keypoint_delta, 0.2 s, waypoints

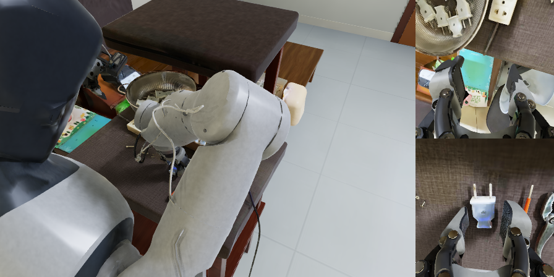R -94 695 576, 6 96 28, 88 8 -47, 44. L -320 563 782, 34 93 15, -32 26 -91, 53. Camera 714, 0 71 71, 100 0 0

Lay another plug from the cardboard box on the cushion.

R501476501496501501505500498 L500500500499501496502499504
